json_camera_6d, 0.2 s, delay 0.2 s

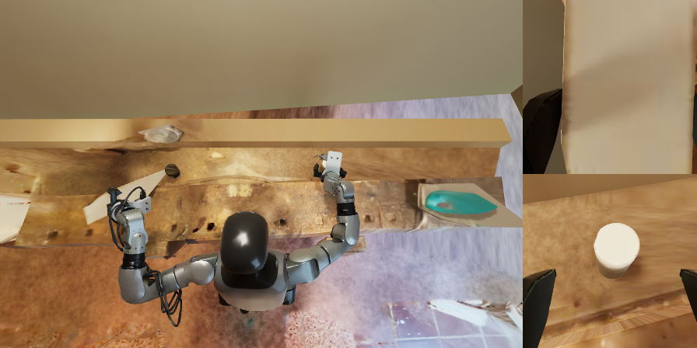R 261 -24 1068, 15 -35 93, 98 19 -8, 80. L -475 88 863, -71 -22 67, -6 97 25, 74. Camera 1045, -1 -37 -93
{"right": {"position": [0.261, -0.024, 1.068], "rotation": [0.147, -0.917, -0.370, 0.978, 0.190, -0.084], "gripper": 0.080}, "left": {"position": [-0.475, 0.088, 0.863], "rotation": [0.701, -0.137, 0.700, -0.062, 0.966, 0.251], "gripper": 0.074}}

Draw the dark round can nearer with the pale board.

{"right": {"position": [0.261, -0.024, 1.068], "rotation": [0.147, -0.917, -0.371, 0.978, 0.191, -0.084], "gripper": 0.082}, "left": {"position": [-0.509, 0.101, 0.871], "rotation": [0.754, -0.228, 0.616, -0.056, 0.912, 0.406], "gripper": 0.055}}
